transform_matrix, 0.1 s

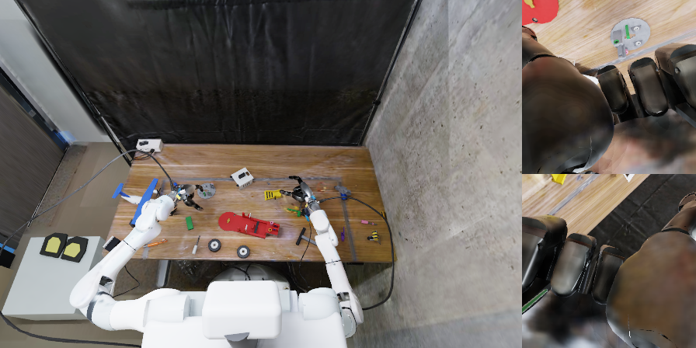R 603 -187 185, 39 85 -35, -85 48 21, 95, tips -40 -109 239, -40 -223 239, -7 -144 142, 13 -146 138, 32 -150 128. L 521 235 190, -5 -33 -94, 99 14 -10, 95, tips -45 118 232, -49 229 232, -12 152 144, 5 158 133, 24 162 123. Camera -106 -29 1373, 55 -2 -83, -2 -100 2
right matrix: -0.350 -0.851 0.391 0.603 -0.212 0.478 0.852 -0.187 -0.913 0.215 -0.348 0.185; gripper: 0.095; thumb: -0.040 -0.109 0.239; index: -0.040 -0.223 0.239; middle: -0.007 -0.144 0.142; ring: 0.013 -0.146 0.138; little: 0.032 -0.150 0.128
left matrix: -0.166 0.985 -0.046 0.521 0.933 0.142 -0.331 0.235 -0.320 -0.098 -0.942 0.190; gripper: 0.095; thumb: -0.045 0.118 0.232; index: -0.049 0.229 0.232; middle: -0.012 0.152 0.144; ring: 0.005 0.158 0.133; little: 0.024 0.162 0.123

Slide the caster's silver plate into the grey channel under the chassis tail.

right matrix: -0.417 -0.800 0.431 0.575 -0.344 0.578 0.740 -0.240 -0.841 0.161 -0.516 0.175
left matrix: -0.166 0.985 -0.047 0.521 0.932 0.141 -0.333 0.235 -0.321 -0.099 -0.942 0.190
